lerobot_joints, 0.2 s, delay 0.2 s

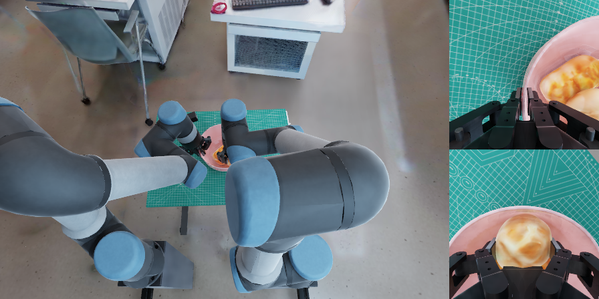R joints -171 -82 132 -140 -90 144, 383 -53 78, 0 0 -100, -70 71 0, 63. L joints -218 -83 137 -154 -98 -54, 393 69 82, 5 -21 -98, 25 -94 22, 7. Camera -84 -38 973, 48 1 -88, 0 -100 -2
{"right_j1.pos": -170.9, "right_j2.pos": -82.5, "right_j3.pos": 132.2, "right_j4.pos": -139.9, "right_j5.pos": -90.1, "right_j6.pos": 144.4, "right_grip.pos": 74, "left_j1.pos": -218.2, "left_j2.pos": -83.3, "left_j3.pos": 137.4, "left_j4.pos": -154.2, "left_j5.pos": -97.5, "left_j6.pos": -53.7, "left_grip.pos": 9}

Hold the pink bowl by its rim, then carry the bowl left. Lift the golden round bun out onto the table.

{"right_j1.pos": -170.7, "right_j2.pos": -87.9, "right_j3.pos": 128.9, "right_j4.pos": -131.2, "right_j5.pos": -90.1, "right_j6.pos": 144.6, "right_grip.pos": 27, "left_j1.pos": -218.1, "left_j2.pos": -83.5, "left_j3.pos": 137.4, "left_j4.pos": -154.0, "left_j5.pos": -97.6, "left_j6.pos": -53.6, "left_grip.pos": 0}
